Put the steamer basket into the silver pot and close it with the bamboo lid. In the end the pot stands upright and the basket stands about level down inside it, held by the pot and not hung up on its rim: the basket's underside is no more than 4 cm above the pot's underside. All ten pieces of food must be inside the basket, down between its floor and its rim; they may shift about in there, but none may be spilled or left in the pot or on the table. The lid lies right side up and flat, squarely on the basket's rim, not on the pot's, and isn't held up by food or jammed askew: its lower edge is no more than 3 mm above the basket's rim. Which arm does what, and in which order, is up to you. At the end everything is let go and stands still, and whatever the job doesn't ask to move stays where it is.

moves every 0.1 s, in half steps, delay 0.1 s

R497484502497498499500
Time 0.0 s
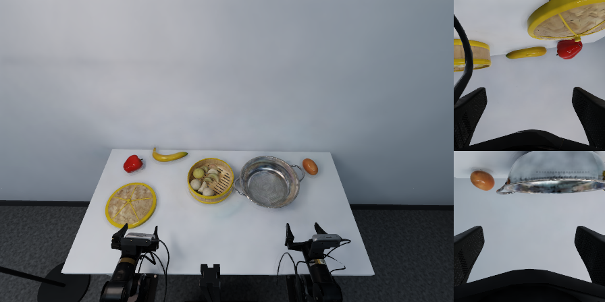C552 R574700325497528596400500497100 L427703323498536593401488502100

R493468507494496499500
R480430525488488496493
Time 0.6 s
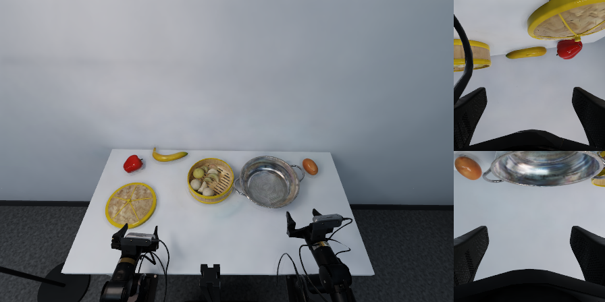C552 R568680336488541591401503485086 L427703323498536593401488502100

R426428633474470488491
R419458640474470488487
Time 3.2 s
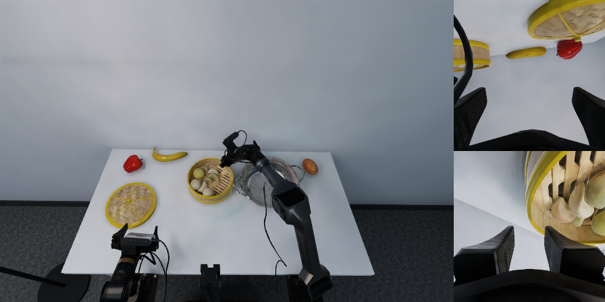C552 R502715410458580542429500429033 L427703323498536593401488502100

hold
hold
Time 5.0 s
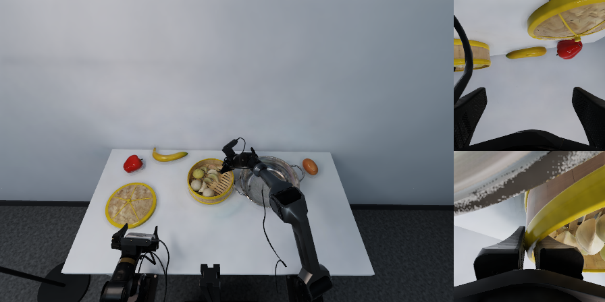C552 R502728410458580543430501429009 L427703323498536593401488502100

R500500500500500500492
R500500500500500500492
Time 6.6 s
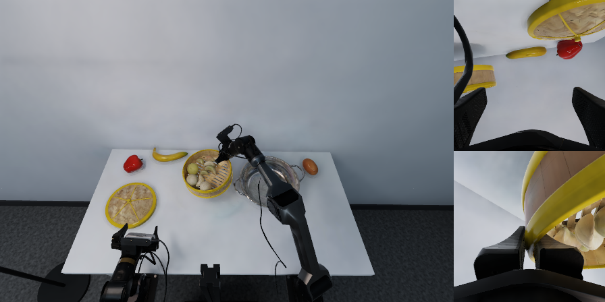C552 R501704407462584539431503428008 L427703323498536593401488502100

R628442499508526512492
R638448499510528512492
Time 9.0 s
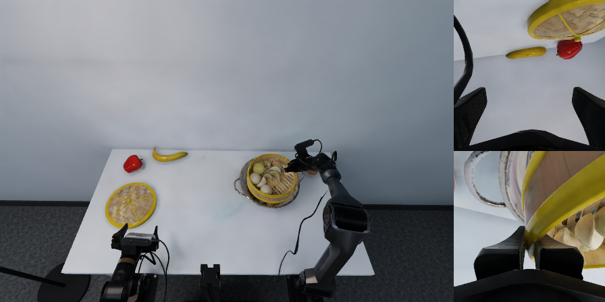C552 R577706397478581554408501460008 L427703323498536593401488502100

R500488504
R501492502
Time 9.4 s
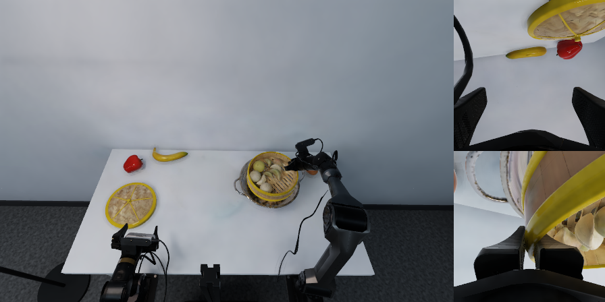C552 R577705397478580555408501462008 L427703323498536593401488502100

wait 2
R499506498
R499514498
R500538500497500502492
R502560499
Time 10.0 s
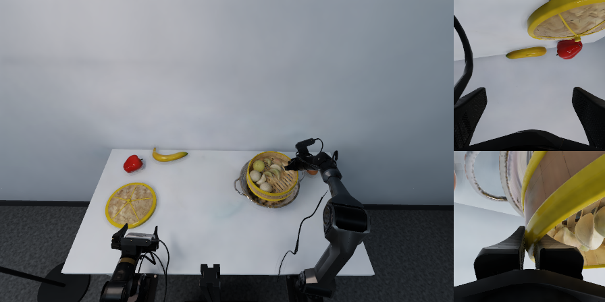C552 R577705398477580556408500462008 L427703323498536593401488502100

R502580499495500503492
R502592496493498504492
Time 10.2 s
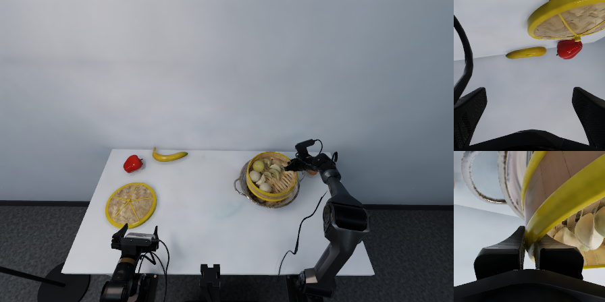C552 R577709398476579556408499462008 L427703323498536593401488502100

R502584496492498503492
R501572494492498503492
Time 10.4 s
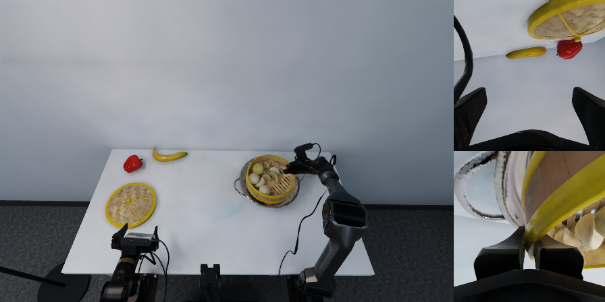C552 R577715398475580555408497462008 L427703323498536593401488502100

R501556494494500502492
R500544493
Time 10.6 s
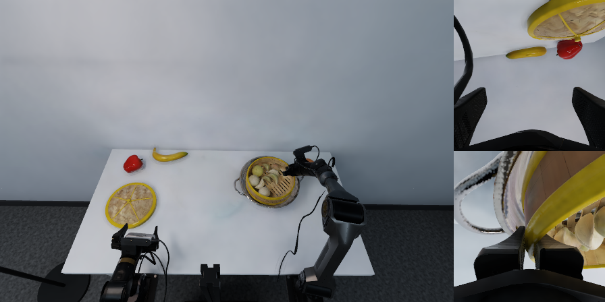C552 R577718398474580555408497462008 L427703323498536593401488502100

R499534491
R499528491496498500492
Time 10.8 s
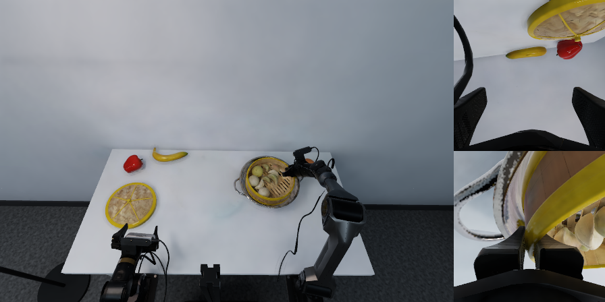C552 R578719399475579555407497462008 L427703323498536593401488502100

R498526489494498502492
R498526489493498500492
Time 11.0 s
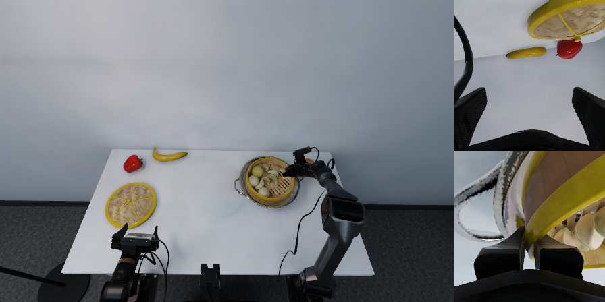C552 R578719399474579556407497462008 L427703323498536593401488502100

R497526488493498500492
R497524488493498500492
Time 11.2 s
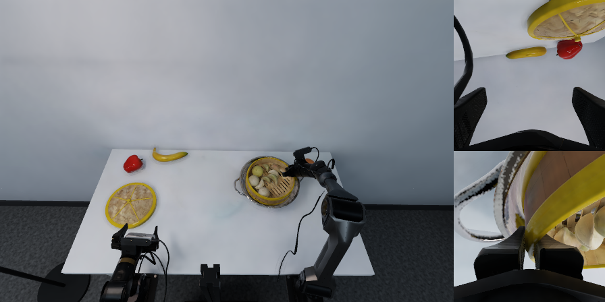C552 R578720399474579555407496462008 L427703323498536593401488502100

R498522489494498499514
R497514492496498500510
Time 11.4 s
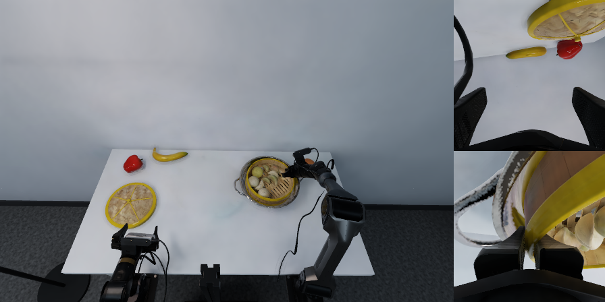C552 R577721398474580554407495463011 L427703323498536593401487502100

R500510496497498499506
R500510496498494497500
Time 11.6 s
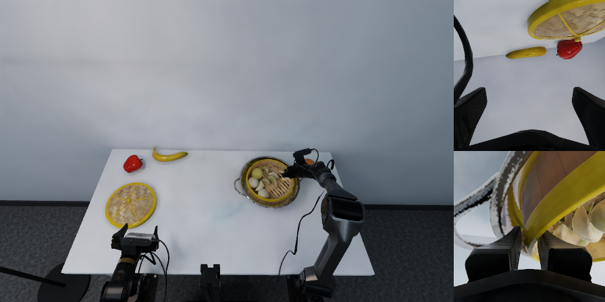C552 R577721398474580554407494464018 L427703323498536593401487502100

R500508496498494497500
R500508496498494497500
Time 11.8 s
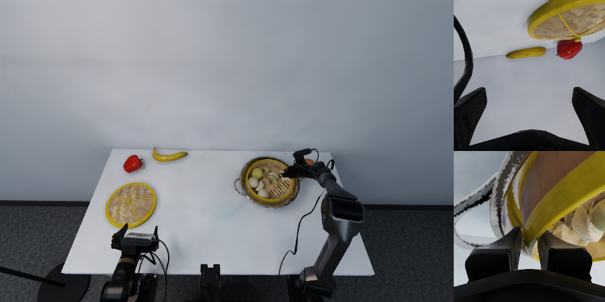C552 R577721398474580554407494464018 L427703323498536593401487502100

R501508497
R502506499
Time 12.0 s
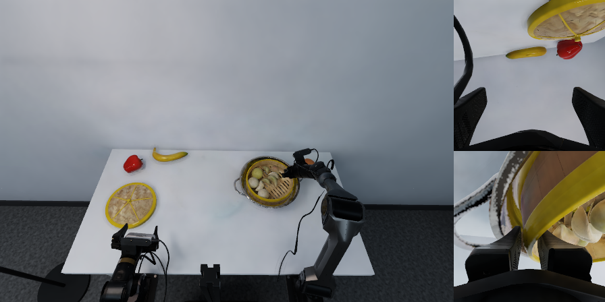C552 R577722398474580554407494463018 L427703323498536593401487502100

R502504499
hold
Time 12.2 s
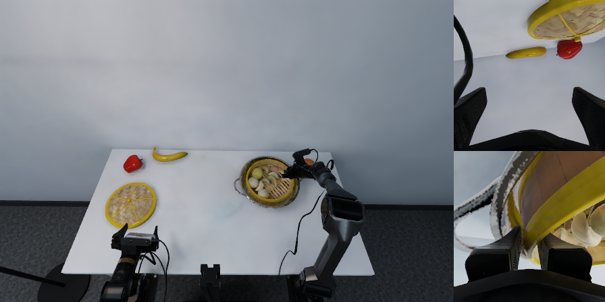C552 R577722397474581553408495462018 L427703323498536593401487502100

hold
hold
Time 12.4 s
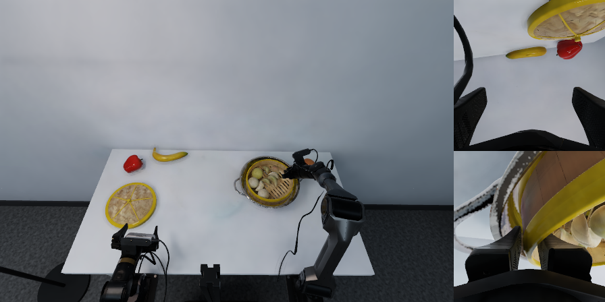C552 R577722397474581553408495462018 L427703323498536593401487502100

R500490500 L496496505497498499500
R500478500 L494492509497496499500
R497448499 L485482524493490497486
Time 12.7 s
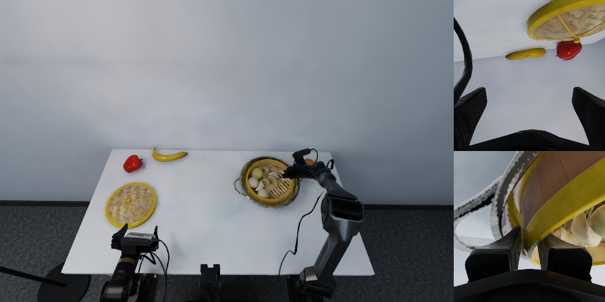C552 R577722397474581552408495461018 L426704323497539592401487502100

R496420498 L480468539493486497486
R506404501503508501500 L471466562492480495481
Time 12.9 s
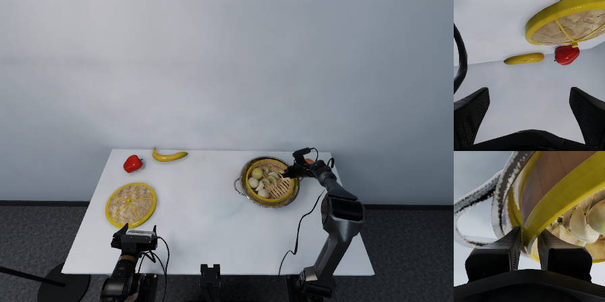C552 R577718397474581552408495461018 L425703325494542590401488499087

R514402500503512501500 L463470576491478494487
R552420507499528498506 L458486589492478491482
